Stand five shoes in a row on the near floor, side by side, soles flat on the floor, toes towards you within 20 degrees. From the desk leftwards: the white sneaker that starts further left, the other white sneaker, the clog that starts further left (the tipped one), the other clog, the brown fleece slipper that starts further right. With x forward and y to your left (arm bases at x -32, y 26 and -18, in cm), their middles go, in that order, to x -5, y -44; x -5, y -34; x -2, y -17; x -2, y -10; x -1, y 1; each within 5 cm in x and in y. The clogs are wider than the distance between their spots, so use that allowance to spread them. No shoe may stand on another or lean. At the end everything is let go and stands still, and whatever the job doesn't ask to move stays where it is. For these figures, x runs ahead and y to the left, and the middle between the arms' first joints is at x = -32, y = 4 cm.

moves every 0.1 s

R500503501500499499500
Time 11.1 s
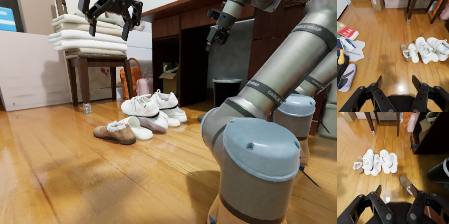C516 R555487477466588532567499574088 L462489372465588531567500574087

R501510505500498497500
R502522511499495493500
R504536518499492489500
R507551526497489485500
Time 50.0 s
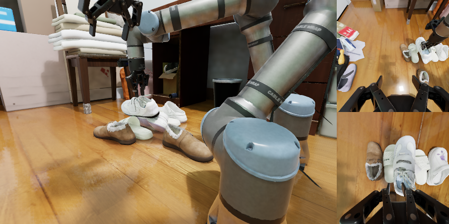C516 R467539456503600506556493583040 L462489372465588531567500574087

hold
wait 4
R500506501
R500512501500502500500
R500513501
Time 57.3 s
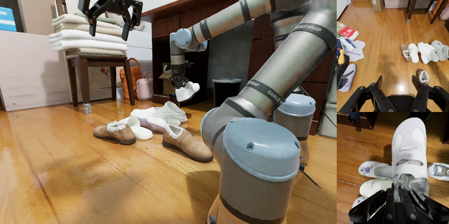C516 R521544504507598519585504447015 L462489372465588531567500574087

R599522537510561508490
R600522532511561509490
R600522526511560509490
R599522521511559509490
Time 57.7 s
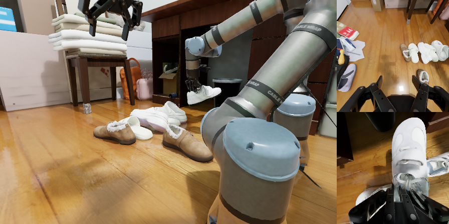C516 R545549512511597522548515413015 L462489372465588531567500574087

R598521516511558509490
R595521511511556509490
R592520507511554508490
R588519503511551508490
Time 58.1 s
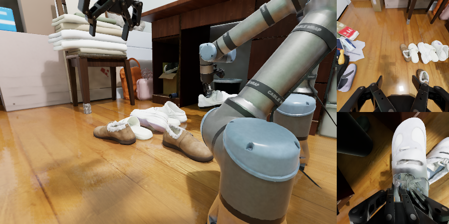C516 R568555515515596525502525403015 L462489372465588531567500574087

R583518500511548508490
R578517497511545507490
R571516495510542507490
R565514493510538506490
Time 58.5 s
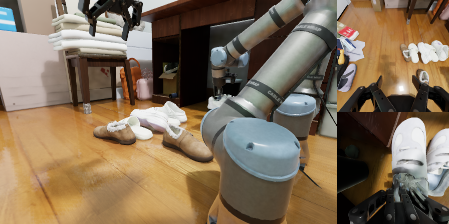C516 R587559515519594527464532413015 L462489372465588531567500574087

R557513492509534505490
R550511492508529505490
R541509492507525504490
R533507493505519503490
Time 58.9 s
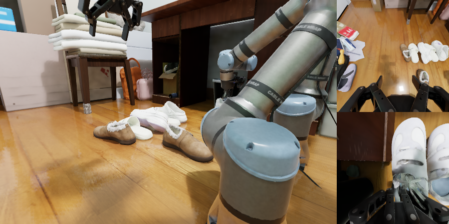C516 R598562514522593528443536426015 L462489372465588531567500574087

R523505495504514502490
R515502497502509501490
R508501498501505501490
R504500499
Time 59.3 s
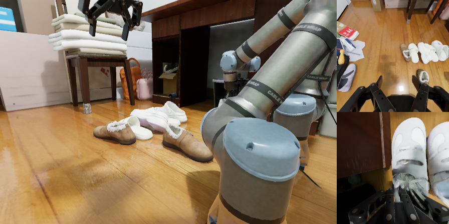C516 R604563512524593528435537434015 L462489372465588531567500574087

R502500500
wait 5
R500505500
R500510500
R500516500
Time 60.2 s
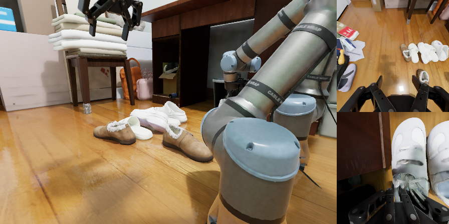C516 R604564513523593528434536434015 L462489372465588531567500574087

R500521500
R500523500
R500524500499499501490
R500524499
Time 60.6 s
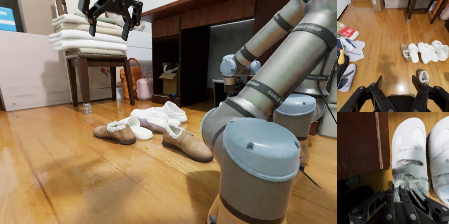C516 R604569513523593528434536434015 L462489372465588531567500574087

R500524499
R500524499
R500524499
R500520499500500500518
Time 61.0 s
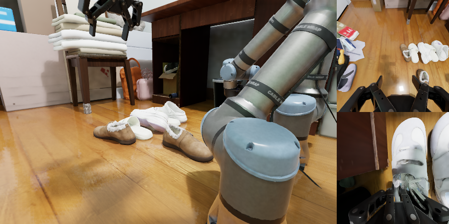C516 R604574513522594527434535433015 L462489372465588531567500574087

R501516499500500499518
R501511500500500499518
R501507500500500499518
R498495497500500499516
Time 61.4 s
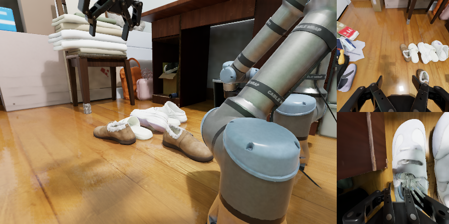C516 R604577513523593528434536434032 L462489372465588531567500574087

R495484494
R492470490
R489457488
R489444488500496500507
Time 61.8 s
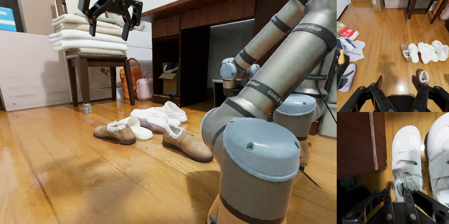C516 R602571511523593527434536433033 L462489372465588531567500574087

R490434488500492500507
R492427492500484500507
R495423494500477500507
R496434497500472500500
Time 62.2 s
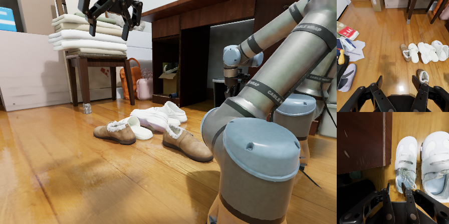C516 R600554509520593530442536427040 L462489372465588531567500574087

R498446498500468500500
R499464499500475500500
R500479499500483500500
R500489500500490500500
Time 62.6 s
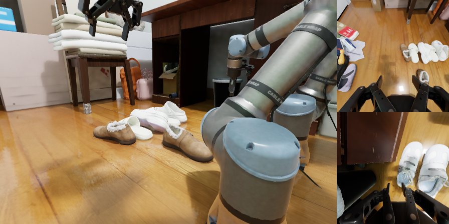C516 R600544508513593533459536416040 L462489372465588531567500574087

R500495500500495500500
R500497500
hold
hold
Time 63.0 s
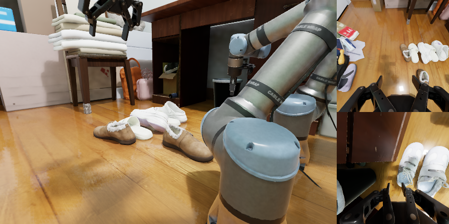C516 R600543508511593534462535415040 L462489372465588531567500574087

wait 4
R499501500
R497501501499498499500
R494501502499495498500
R490500503498491497500
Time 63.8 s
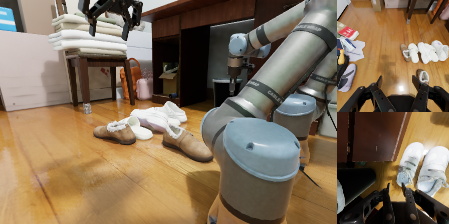C516 R599543508511593534463535414040 L462489372465588531567500574087

R485500504497487497500
R481499505496483496500
R476499506495479495500
R471499507494475494500
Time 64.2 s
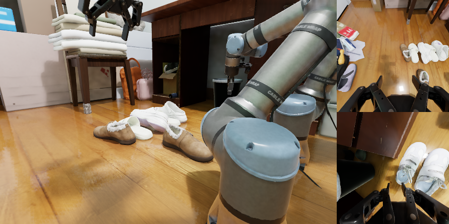C516 R595543509510594532476534409040 L462489372465588531567500574087

R467499508493471494500
R463500509493468493500
R459500509493464493500
R456501509492462492500
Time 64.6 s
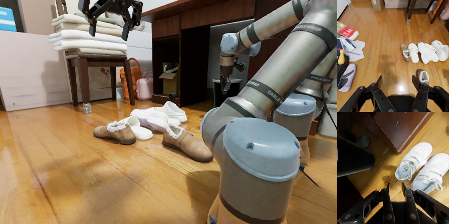C516 R587543512508595529502529404040 L462489372465588531567500574087

R453501509492459492500
R450502509492457492500
R448502509492455492500
R445503508492453492500
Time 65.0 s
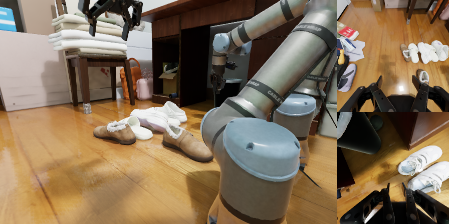C516 R577543513505597525532523408040 L462489372465588531567500574087

R443504508492452493500
R441505507492450493500
R440506506492449494500
R439507504492449494500
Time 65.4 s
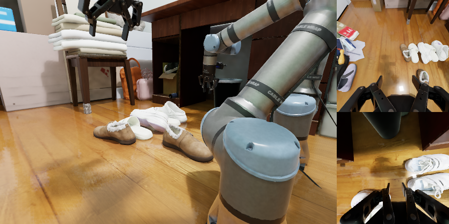C516 R562544516501598520571513431040 L462489372465588531567500574087

R439509503492448494500
R438510502493448495500
R438510501493448496500
R439511500494449496500
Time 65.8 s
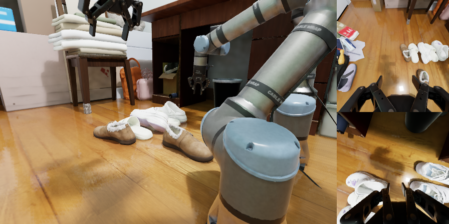C516 R547546516499599513594506466040 L462489372465588531567500574087

R440512498494449497500
R441512497494450498500
R443513496494452498500
R444513495495453499500
